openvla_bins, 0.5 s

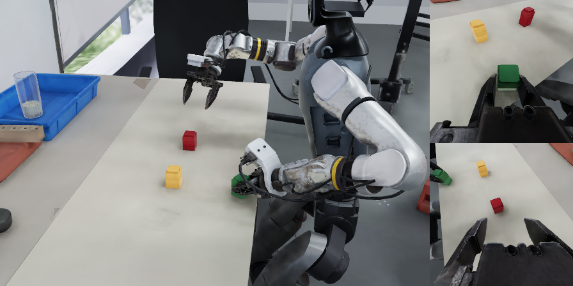R -49 -106 1190, -34 91 -22, -87 -23 44, 63. L 58 91 976, -65 18 74, 65 -36 66, 32. Camera 567, 0 -88 -47

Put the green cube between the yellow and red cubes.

128 128 128 128 128 128 201 128 109 118 128 128 128 0
